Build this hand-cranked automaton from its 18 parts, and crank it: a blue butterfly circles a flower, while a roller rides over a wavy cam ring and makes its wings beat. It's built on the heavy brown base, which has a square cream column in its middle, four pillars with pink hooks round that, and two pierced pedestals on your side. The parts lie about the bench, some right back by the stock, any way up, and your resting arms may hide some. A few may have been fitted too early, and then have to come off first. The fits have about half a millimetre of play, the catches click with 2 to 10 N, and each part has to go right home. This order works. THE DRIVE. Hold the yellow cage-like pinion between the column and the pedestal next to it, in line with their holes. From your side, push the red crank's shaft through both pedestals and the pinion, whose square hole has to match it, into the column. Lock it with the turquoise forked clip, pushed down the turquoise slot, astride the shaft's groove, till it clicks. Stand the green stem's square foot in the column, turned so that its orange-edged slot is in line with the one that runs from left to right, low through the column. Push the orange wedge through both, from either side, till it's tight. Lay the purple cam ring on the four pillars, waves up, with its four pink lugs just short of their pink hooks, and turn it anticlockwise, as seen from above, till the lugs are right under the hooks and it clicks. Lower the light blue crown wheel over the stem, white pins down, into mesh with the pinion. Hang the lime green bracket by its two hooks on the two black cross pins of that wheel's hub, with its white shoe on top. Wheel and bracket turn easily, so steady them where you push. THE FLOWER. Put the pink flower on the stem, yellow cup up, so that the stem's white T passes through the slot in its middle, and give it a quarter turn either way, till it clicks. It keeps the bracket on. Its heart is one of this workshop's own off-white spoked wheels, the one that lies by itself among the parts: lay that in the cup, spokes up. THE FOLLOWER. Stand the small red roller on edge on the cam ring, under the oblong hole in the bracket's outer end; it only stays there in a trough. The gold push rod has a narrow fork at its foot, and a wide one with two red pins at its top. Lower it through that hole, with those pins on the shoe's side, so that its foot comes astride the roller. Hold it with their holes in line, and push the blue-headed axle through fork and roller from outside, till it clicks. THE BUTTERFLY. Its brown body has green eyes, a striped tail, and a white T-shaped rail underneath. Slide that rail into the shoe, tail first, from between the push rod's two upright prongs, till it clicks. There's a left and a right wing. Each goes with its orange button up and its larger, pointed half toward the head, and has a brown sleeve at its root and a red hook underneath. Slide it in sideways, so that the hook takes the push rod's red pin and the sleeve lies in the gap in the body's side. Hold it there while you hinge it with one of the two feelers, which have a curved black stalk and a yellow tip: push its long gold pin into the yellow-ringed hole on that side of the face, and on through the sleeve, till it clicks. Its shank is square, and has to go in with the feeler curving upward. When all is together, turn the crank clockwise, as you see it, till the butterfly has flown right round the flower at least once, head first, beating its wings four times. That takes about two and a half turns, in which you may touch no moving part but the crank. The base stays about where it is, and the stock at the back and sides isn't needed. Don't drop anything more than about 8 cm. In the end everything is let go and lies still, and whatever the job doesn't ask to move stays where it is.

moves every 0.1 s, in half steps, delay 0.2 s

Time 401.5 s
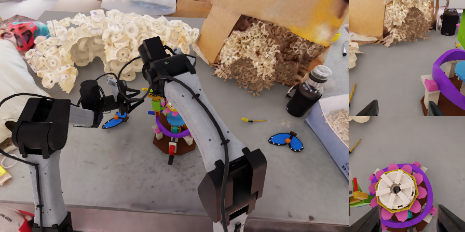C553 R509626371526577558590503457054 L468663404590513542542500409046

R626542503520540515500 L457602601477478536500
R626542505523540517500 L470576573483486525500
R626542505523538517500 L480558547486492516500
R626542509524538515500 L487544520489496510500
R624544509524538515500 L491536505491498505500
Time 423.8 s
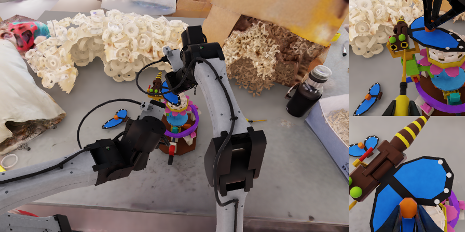C553 R499633384461583540582511556016 L482633354508537592594527481012

L491502491500502500490
L491502491
L491504491
L491504491
L491504491
L491504491
L491504491
L491504491
L493506493
L495532495493502511490
L497560494485504520490
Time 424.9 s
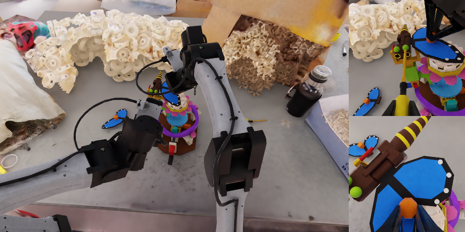C553 R499633383461583540582511556016 L482627353510532594596521483012

L497564494485504522490
L499554494487504520490
L499540492488504516490
L499522494491504509490
L499518494493504509490
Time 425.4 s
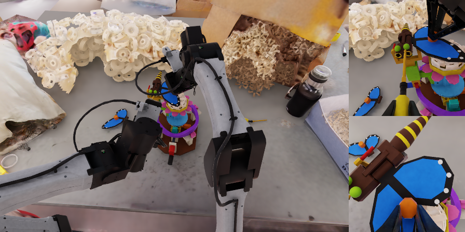C553 R499633383461583540582511556016 L481630353509533594596523483012

L499518494493504509490
L497516494493502509490
L497516494493502507490
L499514496495502507490
L499514496495502505490
L499514496495502505490
L499514496495502505490
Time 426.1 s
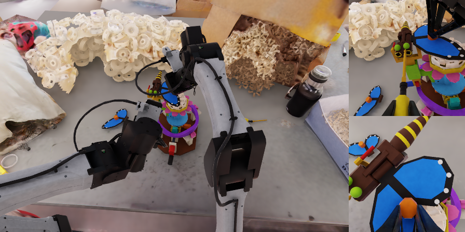C553 R499633383461583540582512556016 L481630353508534594595525483012

L500514498497502505490
L500514498
L500514498
L502490498501502496490
L502468498507500489490
L501470494507502489490
L501466496510500486490
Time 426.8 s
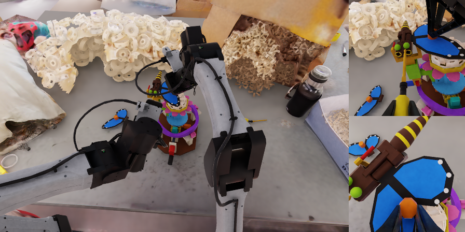C553 R499633383461583540582512556016 L481631353508535593595526482012

L504456501514498482490
L503450504515496480490
L503446508517494479490
L504446512519494477490
L504446516519492477490
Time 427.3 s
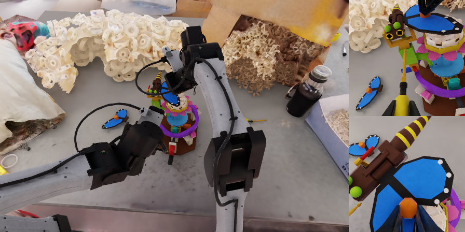C553 R499633383461583540582512556016 L481636350509542590592531476012

L506446517519492477490
L506452517517492479490
L506458515516494482490
L506458515516494482490
L506456517516494482490
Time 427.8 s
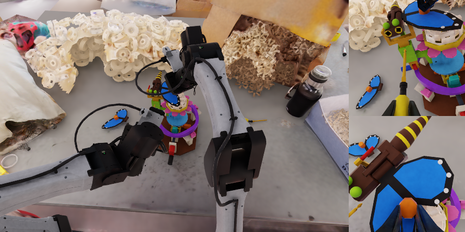C553 R499633383461583540582512556016 L480637350509543590592532475012

L508452517518492481490
L508452517517492479490
L508448517519492479490
L506444517519492477490
L508444517519492477490
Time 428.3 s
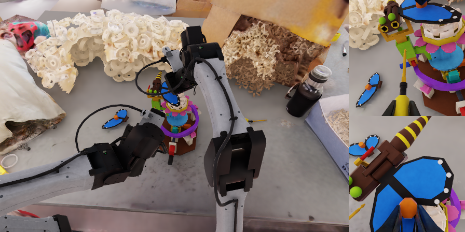C553 R499633383461583540582511556016 L480638350509545589591533474012

L508446517519494479490
L510450515517494479490
L510458511514496482490
L507466507510498486490
L507474505507500489490
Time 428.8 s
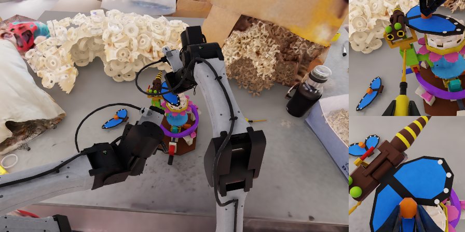C553 R499633383461583540582511556016 L481636351508540591593530478012

L505482503505500491490
L504490501
hold
hold
L500504498
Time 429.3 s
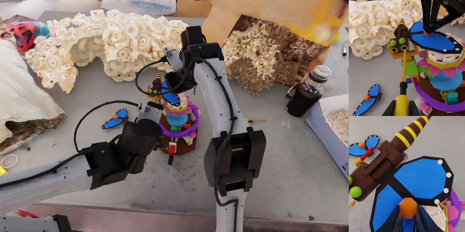C553 R499633383461583540582511557016 L482631352510535593595526480012

L500504498
L500504498
L500504498
L500504500
L500504500
L500504500
L500504498
L500504498
L498504500
L498502502
L498502502
L499502504
L499502504
L501502504
L501502504
L503502504
L503502504
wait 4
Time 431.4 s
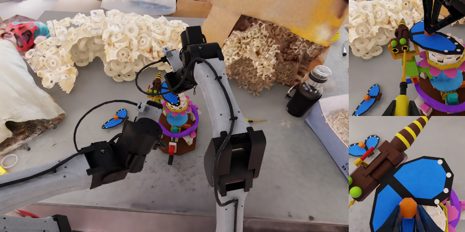C553 R499633383461583540582511557016 L481631353510536593595525480012

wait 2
L500502502
L498500502500498500490
L499498504
L499498504
L499500504
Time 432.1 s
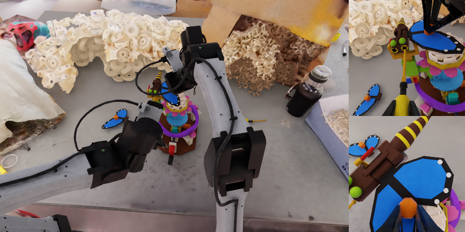C553 R499633383461583540582511557016 L482632353510536593595526480012

hold
L503500504
L503500504500498500490
hold
hold
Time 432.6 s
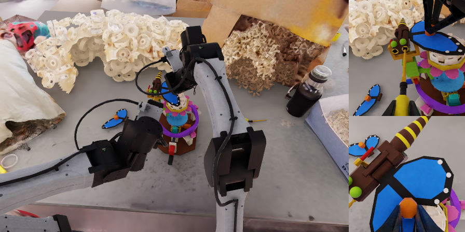C553 R499633383461583540582511557016 L482632354509536593595526481012

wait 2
R497502494498498500490 L498498500501496496490
R494506489 L500496502505494489490
R494506489 L503496506503496492490
R496504488 L505498509501500494490
R497502490 L506500513
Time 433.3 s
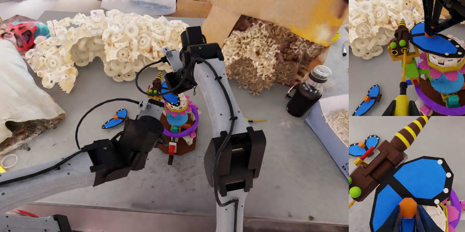C553 R499634383461583540582511557016 L482631354509536593595525481012

R497502490 L508498517
R497502490 L511496519
R497502490 L511498521
R497502490 L509498521
R497504490 L509498521
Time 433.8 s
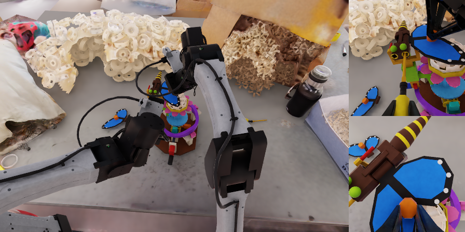C553 R499634383461582541582511557016 L482631357508536593596523483012

R497502490 L509498519
R497502490 L509498519
R497502490 L506498517502502500490
R497502492 L504498516
R497504494 L503498510
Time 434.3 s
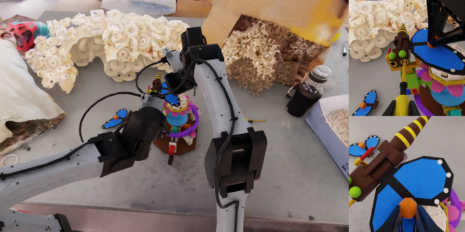C553 R499634383460582540582511557016 L483632361508536593596523483012

R499502494 L503498506
R499502496 L503498504
R499502496 L503498504
R499502496 L503498504
L503498504
L503498504
hold
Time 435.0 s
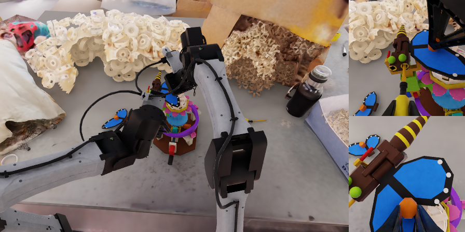C553 R498634383460583540582511557016 L483632362509535593596523482012

hold
hold
hold
R495504491498496500490 L502496502505498503490
R489506481496494501490 L500496502509496507490
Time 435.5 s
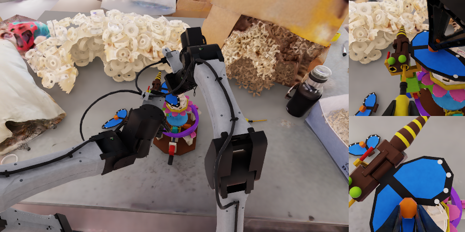C553 R499634383460583540582511557016 L483632362509535593596523482012

R489506481496494501490 L501496506506496497490
R492506485496494501490 L501498508502498486490
R492506485494494501490 L500496514503498494490
R490506485494494501490 L499494520505496505490
R492506485494494501490 L503494522504498497490
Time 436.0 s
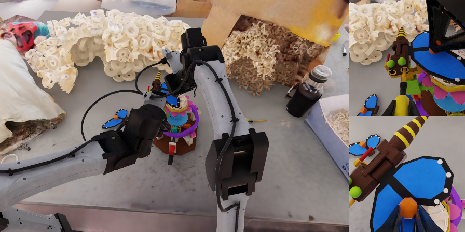C553 R498634382460582541581511557016 L484632363508534594595524483012

R492506487494494501490 L505494522500500486490
R491512477490494501490 L501490522503498495490
R489516465484492502490 L499488524505496507490
R486518456480490503490 L504486526506496501490
R482520446476488503490 L506484525505498489490
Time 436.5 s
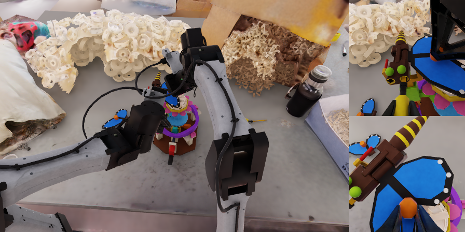C553 R498634382460582541581511558016 L484632367508533594596523483012

R480520440474486504490 L503482520504498485490
R477522435472486504490 L499478520504498487490
R477522435472486504490 L499480520504496487490
R477522435472486504490 L498480518506496487490
R492514469486494502490 L499492510501498494490
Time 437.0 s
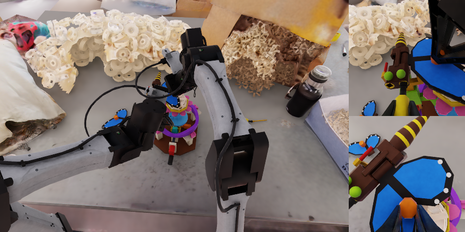C553 R499634382461582541581510558016 L485632368508533594595525483012

R506504503500502498490 L500504502496500499490
R505502503 L502502502
R503502504500502500490 L505498503500502498490
R503502504 L503498504
R503502504 L503498504
R503502504 L503498504
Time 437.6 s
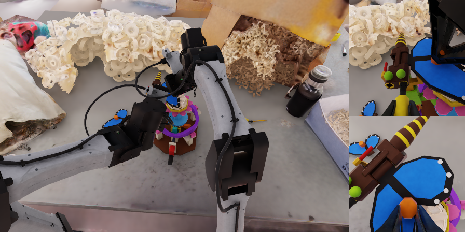C553 R499634382461582541581510558016 L485632368508534594595525483012

R503502504
R503502504 L503498504
R503502504
hold
hold
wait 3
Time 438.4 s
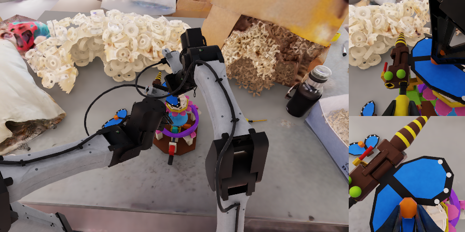C553 R499634383461582541581510557016 L485632369508534594595524483012

hold
R511502505500502500526 L495500493498498502526
R521502509499504496526 L490504485497496506526
R529486502501504494519 L485504468495496509520
R538464509511504492500 L479508448492496515500
R567450521524510481500 L466518432480508531500
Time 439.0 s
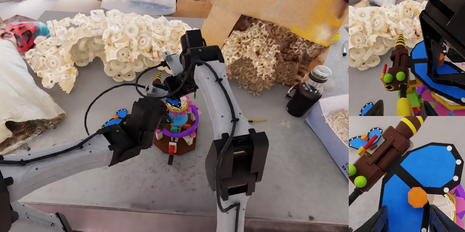C553 R499635379461585536581513557040 L485631369509533594596523483037

R595442531532516467500 L458528417470520545500
R630448551546528449500 L427548425454534559500
R656452563558536438500 L410570436439546573500
R663484566559540431500 L392584450427556573500
R664508574559542427500 L391588454420564567500
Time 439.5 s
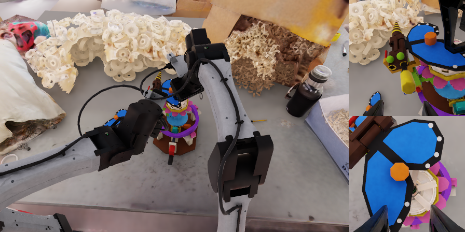C553 R508634377473589538584502555041 L481632361512545589589534470037

R664530578556544426500 L395590458418572552500
R666538578554544426500 L405590458418576535500
R668536574552546426500 L419602481422574517500
R669528572552548424500 L433614495426570502500
R667524570552550424500 L447616513433564485500
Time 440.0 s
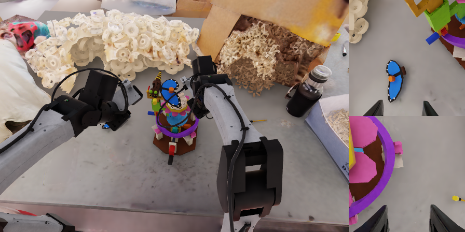C553 R530654377514587547583463542041 L457641366516577561565539435037

R664536564546550425500 L459608524440558472500
R656554551535550431500 L468596529450550458500
R647560540529548435500 L472588530457544449500
R616536533525540450500 L475580522465534448500
R588514526525532464500 L478572519471526448500
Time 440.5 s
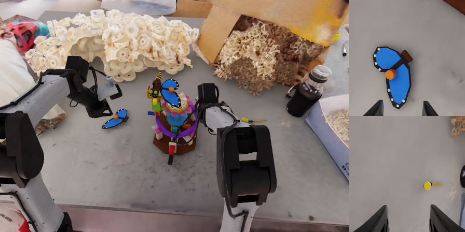C553 R551671381551571548570433526041 L441660382533589530548511413037

R562480524527524474500 L492554501474516457500
R550464523528518480500 L503538492475510467500
R545462520526516482500 L520514471479508479500
R543466516522516485500 L529500460480506485500
R542470512520516485500 L531498449478506487500
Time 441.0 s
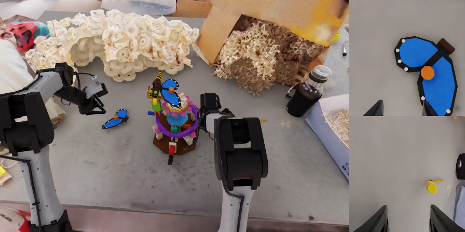C553 R561682383566562543560422519041 L428677398556580520541494409037

R542470512520516485500 L529498450478506489500
R538472511518516487500 L529500450478506489500
R526478511515512490500 L530500452479506491500
R514484510511508494500 L524500454479504493500
R503488510510504497500 L519502459481504495500
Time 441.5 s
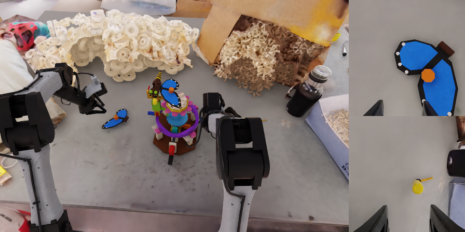C553 R565680383570557543557419513041 L429676397559579518539492408037

R501490508508502499500 L514502468485502496500
R499492506 L507502477490500497500
R497496505 L502502486494500499500
L499498496
L498494500
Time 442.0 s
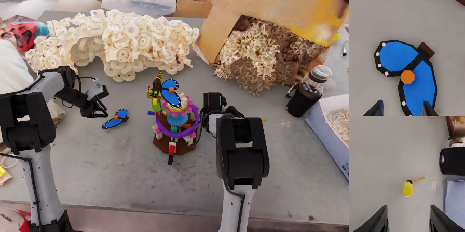C553 R567679384573553543555417508041 L432677392562578511537483409037

L498494502
L499494504
L499494504
L499496504
L499494504
L499496504
L499496504
L499496504
L499496504
L499496504
L499496504
L499496504
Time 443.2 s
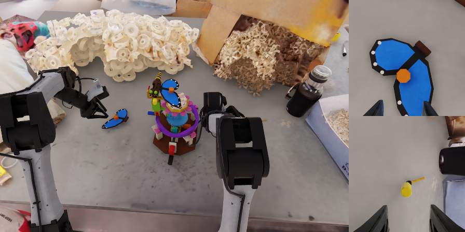C553 R567678384573553544555417507041 L432677391562578510537482409037

R506508513502496502500 L512506513504498501500
R513514524505492503500 L523516521508496501500
R511514525505490503500 L523516519506496501500
R519516524502492502500 L526524513
R521514523502494502500 L519526507
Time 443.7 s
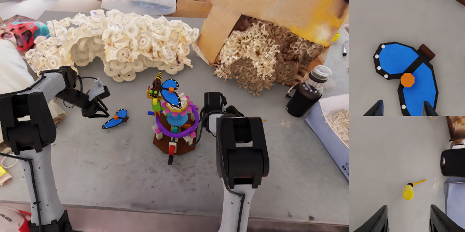C553 R567679385572553544556418507041 L433677393562578512537484408037

R519516524 L517532504
R519514522 L516532500496496499500
R512510516 L512526500
R512508513502498498500 L510526497494498499500
R512506511 L509526491492498499500
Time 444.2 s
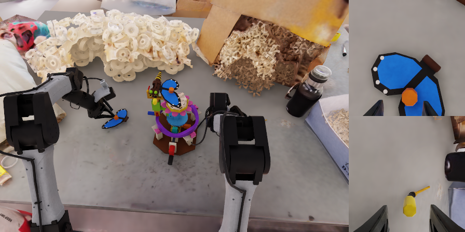C553 R571683388571554545557419508041 L437680395562578514537487408037

R515508508501500496500 L510530486490498499500
R519510505 L512534482488500500500
R517508506501502496500 L510532484488500500500
R513504506 L506528487490498499500
R509500507 L504528487490498499500
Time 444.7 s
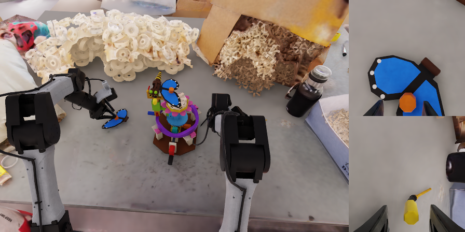C553 R573684389571554545557418508041 L439681394562578514536487408037

R507498505 L502528488490498499500
R507498505 L503526490490498499500
R506500503 L503526490490498499500
R506500501 L503526490490498499500
L503526490490498499500
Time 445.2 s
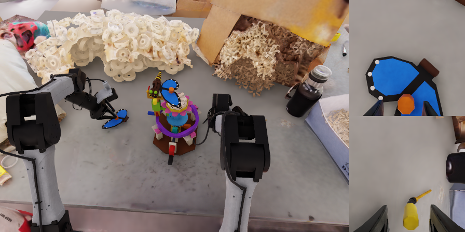C553 R574685389571553545557418508041 L439682394562578513536487408037

L501524492492498499500
L501520494494500501500
L499512496
hold
hold
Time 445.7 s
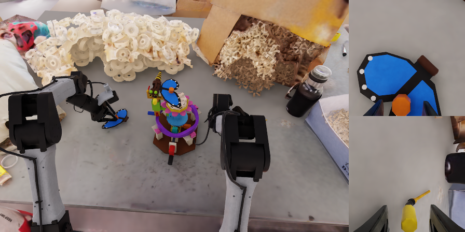C553 R574685390572553545556417507041 L439685393562578510537483409037

hold
R498500498498500500491 L498498502502500500491
R498500498498500500491 L498498502500500500491
R498500500498500500482 L498498502500500500482
R498502498498500502482 L498498502500500500482
R498502498498500502483 L499498504502500500485
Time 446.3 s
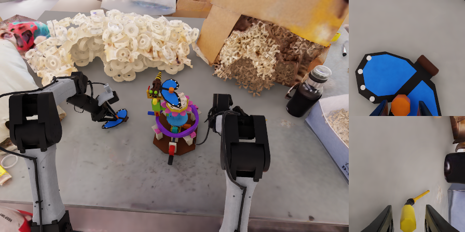C553 R575684390572552545556417507029 L439685393562578510537483409026

R499504496498500500487 L499498504502500500488
R498504498498500500490 L499498504502500500488
R498502498500500502495 L500498502502500500493
R498502498500500502495 L500498502502500500493
R498500500500500502495 L500498502500500500493
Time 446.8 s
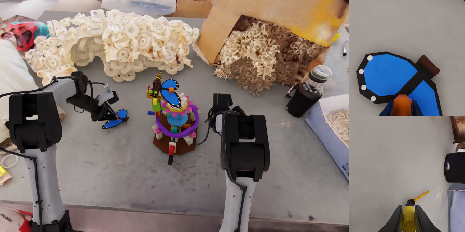C553 R575684390572553545556417508013 L439685393562578510537483409016

hold
hold
hold
hold
R499496494494498501490 L499490496498500500490
R498490488490498499490 L500480488494498501490
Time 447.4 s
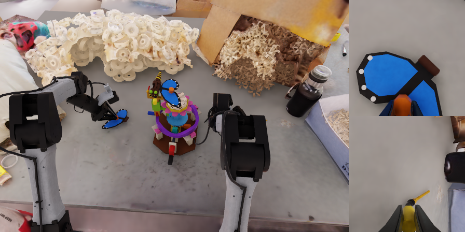C553 R575684389572553545556417507012 L439685393562578510537483409016

R490468471477492493490 L502456486490496503490
R482448454466486487490 L506432483491492507490
R465420422446472473490 L518396485493486511490
R452394402434462463490 L534368483496482513490
R437384379421452452490 L548336483500478514490
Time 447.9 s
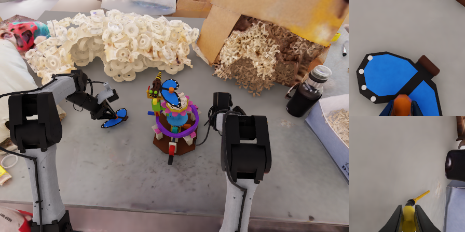C553 R574683386572556541554418518012 L440682392561579508539479410016

R432384370414446447490 L554322484504476514490
R434394358409444440490 L556324478504472512490
R439402353406444436490 L553334473501470510490
R443404350406446432490 L549344473503470508490
R447402350408446430490 L547348477507472505490
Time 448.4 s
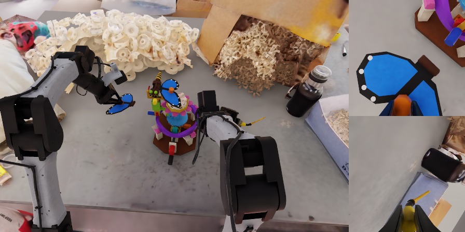C553 R559661366573555540520426564012 L452655391555583515548483414016

R446404356418448431490 L544372482510476503490
R446408360426448433490 L539394487512480500490
R426436387450454460490 L529438490512486500490
R409462414472460486490 L522464497514490500490
R375486457502468526490 L516480496510494501490
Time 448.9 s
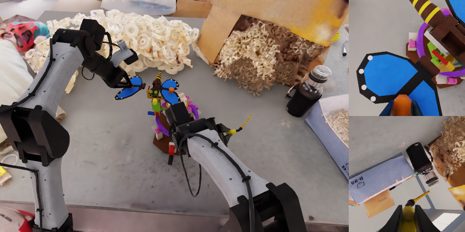C553 R541642343574548547471460587012 L464634390552582524557488419016

R349502486522472558490 L511484494510498499490
R331512501527474581490 L506476497510498499490
R319516507527472591490 L503476494508498499490
R314512510523470596490 L503476494508498499490
R307508508519466596490 L503476494508498499490
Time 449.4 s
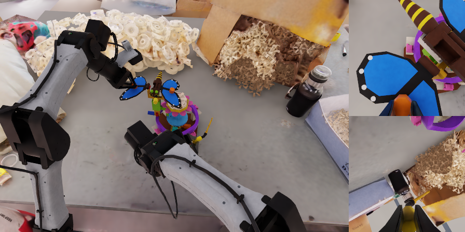C553 R513642337550558565458451576012 L466635389551582525559488420016

R326496510516468587490 L503476494508500499490
R344486511512468575490 L503476492508500499490
R387452528514476557490 L501476494508500499490
R417428542514480542490 L499480496506500499490
R446420550514488528490 L496486503
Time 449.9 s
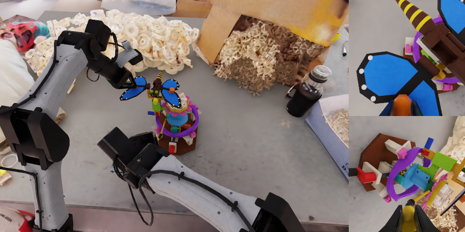C553 R483643339506565576476427564012 L467634389551582526559488420016

R463420554515492520490 L497496505
R482450543512494511490 L497500506
R490476530507496505490 L497500505
R492488517505494503490 L497500505
R489488512505494503490
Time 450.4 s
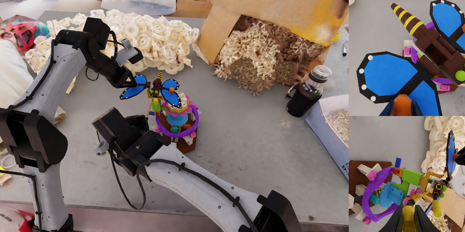C553 R475633346493560580485420559012 L467632388552581527558490419016

R489482510505494505490
R489482508507494505490
R489482510507496505490
R489482510507496505490
R491484507505496503490
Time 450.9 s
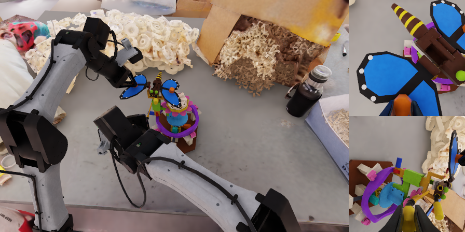C553 R475633347493560579484421559012 L467631388552581528558490419016

R495488505 L500506500
R496490503 L500506500
R498494500 L500506500
L500506500
L500506500
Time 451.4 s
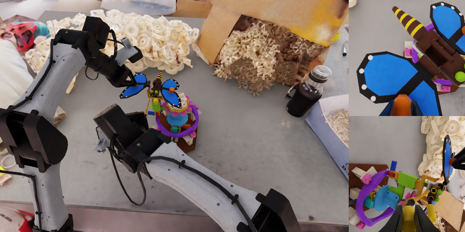C553 R474632348491559580484419557012 L467631388552581528558491419016

L500506500
L500506500
L500506500
L500506500
L500506500
L500506500
L500504500
L500504500
L500502498
hold
